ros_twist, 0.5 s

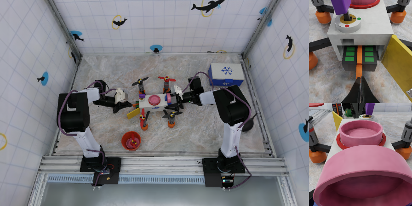R 329 -27 79, -6 96 -28, 100 6 -1, 75. L 308 173 74, 9 -87 -49, -99 -11 1, 1. Camera -172 14 950, 49 2 -87, 1 -100 -2

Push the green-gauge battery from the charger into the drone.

right_twist: {linear: {x: -0.005, y: 0.008, z: 0.000}, angular: {x: 0.00, y: 0.00, z: 0.00}}
right_gripper: {position: 0.034}
left_twist: {linear: {x: 0.004, y: -0.041, z: 0.001}, angular: {x: 0.00, y: 0.00, z: 0.00}}
left_gripper: {position: 0.002}
